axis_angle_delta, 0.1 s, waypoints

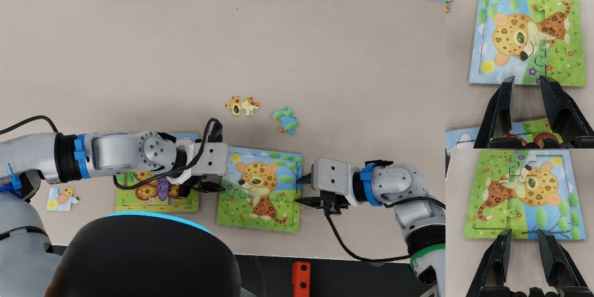R 219 -163 15, -3 74 -67, 100 3 -1, 30. L 218 -19 22, 2 -68 -73, -100 -6 3, 28. Camera 64 -44 672, 31 4 -95, 14 -99 0

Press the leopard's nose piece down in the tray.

right position: 0.3 0.3 1.8; rotation: -0.40 0.87 -0.28 1.2; gripper: 3.0
left position: -0.2 0.1 0.5; rotation: -0.92 -0.27 -0.30 5.4; gripper: 3.0
